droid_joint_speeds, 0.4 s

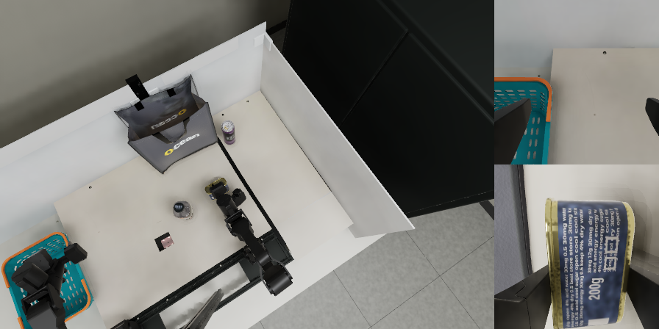R joints 3 62 16 9 3 92, 302 -275 44, 80 -1 -60, -60 0 -80, 47. L joints 1 72 80 -50 0 0, 350 289 274, 75 1 -66, 1 -100 0, 86. Camera 14 -247 1298, 25 -15 -96, -52 -86 0

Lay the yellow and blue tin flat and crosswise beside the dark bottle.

[0.01, 0.00, -0.01, 0.02, 0.02, 0.01, 0.27, 0.00, 0.00, 0.00, 0.00, 0.00, 0.00, 0.00]
